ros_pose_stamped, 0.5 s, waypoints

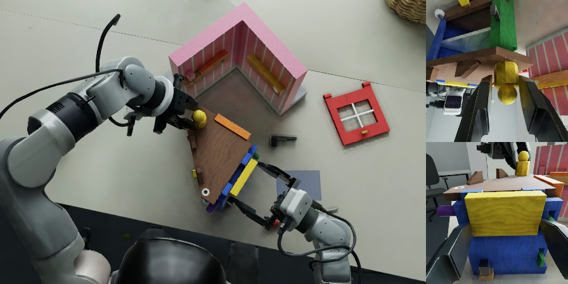R 224 -65 119, 37 93 2, 93 -37 -2, 71. L 311 49 171, 3 -58 -82, 100 7 -1, 26. Camera 77 -32 936, 25 5 -97, 20 -98 0
right_pose: {position: {x: 0.2242, y: -0.0646, z: 0.1189}, orientation: {x: -0.583, y: -0.389, z: -0.587, w: 0.405}}
right_gripper: {position: 0.0713}
left_pose: {position: {x: 0.3109, y: 0.0486, z: 0.1705}, orientation: {x: 0.649, y: 0.698, z: -0.210, w: 0.220}}
left_gripper: {position: 0.0259}

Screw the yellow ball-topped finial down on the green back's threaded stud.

right_pose: {position: {x: 0.2244, y: -0.0647, z: 0.1189}, orientation: {x: -0.584, y: -0.389, z: -0.587, w: 0.405}}
right_gripper: {position: 0.0310}
left_pose: {position: {x: 0.3142, y: 0.0462, z: 0.1713}, orientation: {x: 0.781, y: 0.547, z: -0.245, w: 0.175}}
left_gripper: {position: 0.0000}
